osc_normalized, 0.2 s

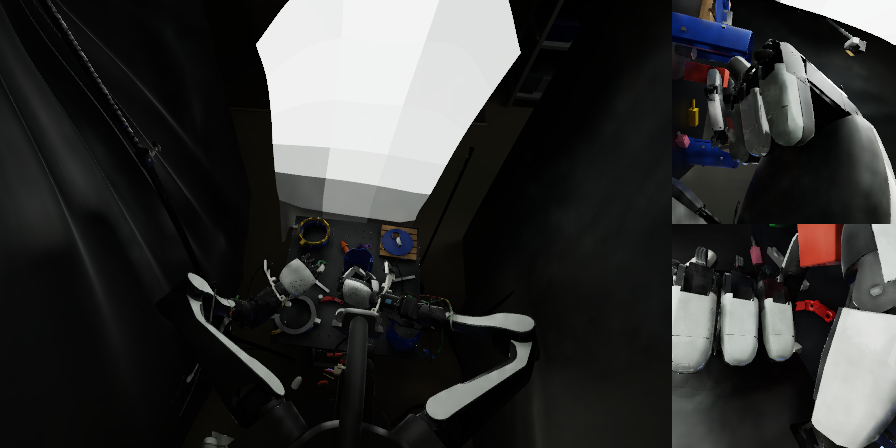R 440 -8 75, 51 5 -86, 7 -100 -2, 28, tips 39 98 68, 41 45 74, 22 74 4, 36 74 -10, 49 73 -28. L 417 137 96, 42 -51 -75, 54 -52 66, 64, tips 23 -115 86, 21 -25 88, 23 -73 23, 40 -70 12, 57 -68 2. Camera -108 38 1168, 56 4 -83, 11 -99 3

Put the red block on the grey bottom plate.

[0.006, -0.002, -0.003, 0.000, 0.000, 0.000, 1.00, 0.000, 0.000, 0.000, 0.000, 0.000, 0.000, 0.000, 0.000, 0.000, 0.000, 0.000, 0.000, 0.000, 0.000, 0.000, 0.000, 0.000, 0.000, 0.000, 0.000, 0.000, -0.50, 0.000, 0.000, 0.000, 0.000, 0.000, 0.000, 0.000, 0.000, 0.000, 0.000, 0.000, 0.000, 0.000, 0.000, 0.000]
